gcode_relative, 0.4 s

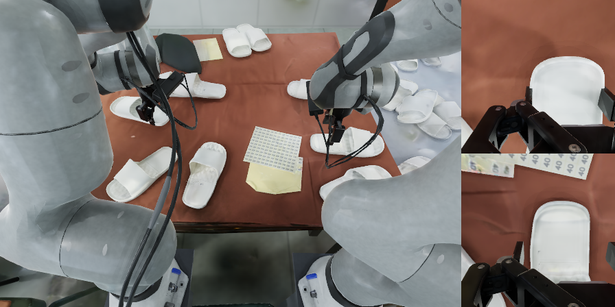R 443 -272 60, 0 0 -100, 100 -7 0, 87. L 534 313 37, -1 0 -100, -91 41 1, 72. Camera -111 12 710, 58 4 -81, 4 -100 -2

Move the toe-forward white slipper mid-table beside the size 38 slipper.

T2 G91 G1 X1.3 Y10.9 Z3.1 A0.1 B-0.2 C1.9 S32.5
